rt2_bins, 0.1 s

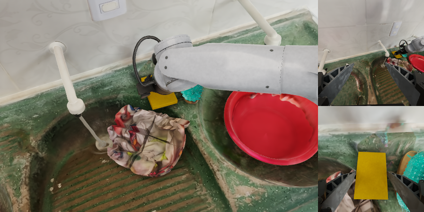R 543 -137 26, 39 -1 -92, -3 -100 0, 74. L 357 288 335, 78 -25 -58, -29 -96 2, 83. Camera 114 36 729, 47 -19 -86, -37 -93 0

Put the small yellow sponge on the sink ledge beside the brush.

0 125 129 138 128 128 128 24 128 128 128 128 128 128 0
